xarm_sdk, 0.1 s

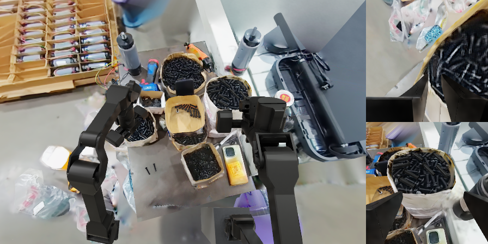R 347 -229 292, 77 0 -63, 0 -100 -1, 85. L 351 174 71, -20 13 -97, 81 -53 -24, 18. Camera 76 -38 858, 39 -1 -92, -1 -100 0
right.set_servo_cartesian([346.6, -228.8, 291.9, -179.4, -50.7, -0.5])
right.set_gripper_position(842)
left.set_servo_cartesian([350.7, 173.7, 71.4, -166.1, 0.4, 56.7])
left.set_gripper_position(174)

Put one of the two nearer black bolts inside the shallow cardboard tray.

right.set_servo_cartesian([346.7, -228.5, 292.2, -179.4, -50.7, -0.5])
left.set_servo_cartesian([350.7, 174.1, 59.8, -166.7, 0.7, 57.5])
left.set_gripper_position(166)
